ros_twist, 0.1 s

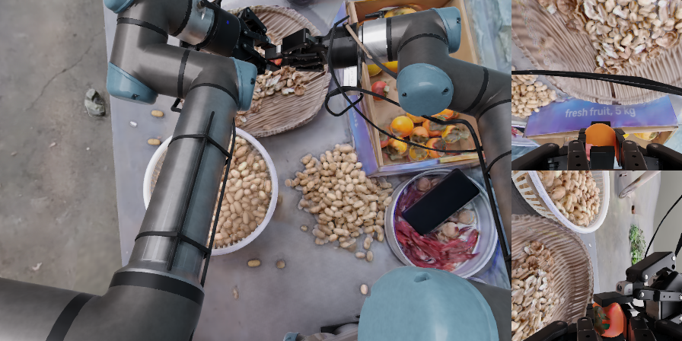R 661 -87 206, 15 87 -47, 8 46 89, 30. L 660 -86 206, -14 -77 -62, 98 -18 0, 32. Camera 354 39 884, 13 -9 -99, -13 -99 7

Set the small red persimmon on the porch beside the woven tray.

right_twist: {linear: {x: -0.015, y: -0.090, z: 0.052}, angular: {x: -0.05, y: 0.00, z: 0.00}}
right_gripper: {position: 0.062}
left_twist: {linear: {x: 0.010, y: 0.081, z: 0.052}, angular: {x: 0.00, y: 0.00, z: 0.00}}
left_gripper: {position: 0.000}
